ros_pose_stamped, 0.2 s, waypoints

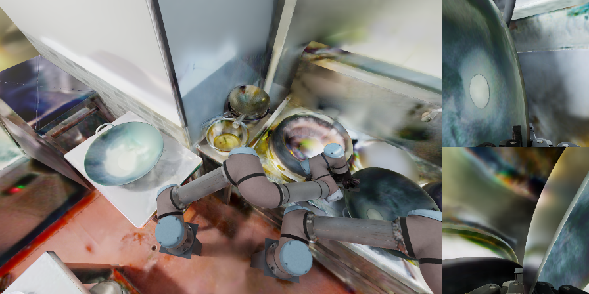R 229 -958 93, 81 16 -57, 30 71 63, 8. L 392 -591 95, -20 -60 -77, 30 72 -63, 7. Camera -82 24 1027, 55 10 -83, 18 -98 0
right_pose: {position: {x: 0.2288, y: -0.9578, z: 0.0929}, orientation: {x: 0.295, y: 0.835, z: 0.238, w: 0.400}}
right_gripper: {position: 0.0076}
left_pose: {position: {x: 0.3922, y: -0.5907, z: 0.0954}, orientation: {x: -0.178, y: -0.925, z: 0.333, w: 0.045}}
left_gripper: {position: 0.0075}

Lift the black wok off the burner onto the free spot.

right_pose: {position: {x: 0.2268, y: -0.9582, z: 0.0929}, orientation: {x: 0.293, y: 0.835, z: 0.240, w: 0.399}}
right_gripper: {position: 0.0383}
left_pose: {position: {x: 0.3903, y: -0.5911, z: 0.0914}, orientation: {x: -0.179, y: -0.926, z: 0.330, w: 0.049}}
left_gripper: {position: 0.0383}
